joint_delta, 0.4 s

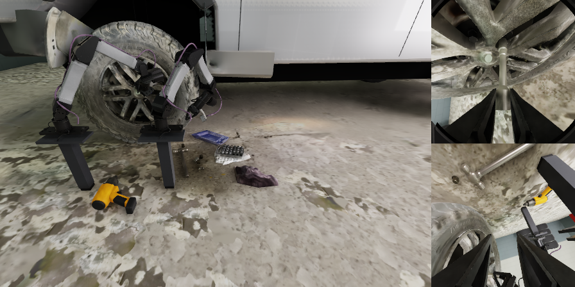R joints -35 136 81 -70 -27 56, 268 -329 297, -14 67 -73, -96 9 26, 39. L joints -54 125 93 -48 -53 -20, 366 -52 429, 71 38 -59, -18 -71 -68, 21. Camera -878 -454 789, 86 -4 -51, -4 -100 0

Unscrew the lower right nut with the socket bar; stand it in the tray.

R500500500500500500501 L492540508529458461479
